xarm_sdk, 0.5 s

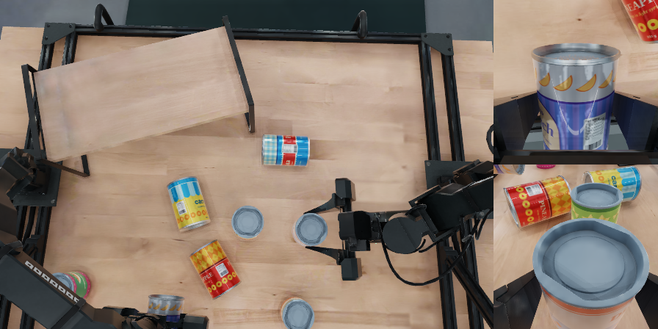R -95 -137 83, -3 90 -43, 100 4 1, 61. L -275 141 79, -1 -7 -100, -6 -100 7, 67. Camera -154 -8 846, 24 0 -97, 3 -100 0
right.set_servo_cartesian([-95.3, -136.6, 82.8, 179.1, -64.3, 93.2])
right.set_gripper_position(648)
left.set_servo_cartesian([-275.1, 140.7, 78.9, 176.2, 0.5, -3.6])
left.set_gripper_position(709)

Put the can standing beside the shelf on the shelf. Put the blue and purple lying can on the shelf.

right.set_servo_cartesian([-48.6, -91.1, 119.6, 175.6, -63.1, 94.3])
right.set_gripper_position(517)
left.set_servo_cartesian([-217.2, 148.5, 111.0, 174.6, 0.5, -1.3])
left.set_gripper_position(585)
